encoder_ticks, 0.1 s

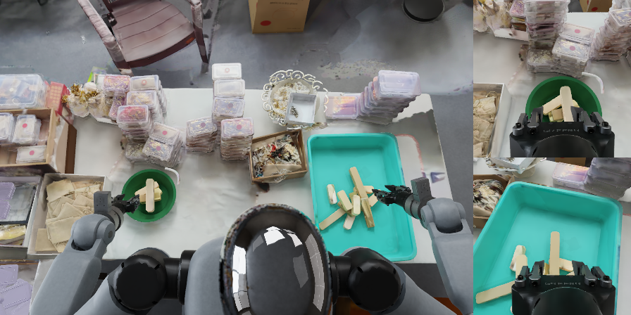R joints -133 33 75 115 47 -40 -22, 304 -467 177, 50 14 -85, 27 -96 0, 48. L joints 142 -47 -73 -134 -66 40 -10, 272 394 190, 56 -4 -83, -2 -100 3, 48. Camera -19 49 1329, 35 -1 -94, 0 -100 1
532,2424,2903,3358,2583,1597,1799,48,3668,1517,1214,520,1292,2506,1929,48

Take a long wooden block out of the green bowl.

523,2421,2905,3359,2584,1600,1803,47,3641,1559,1269,497,1197,2521,1783,47
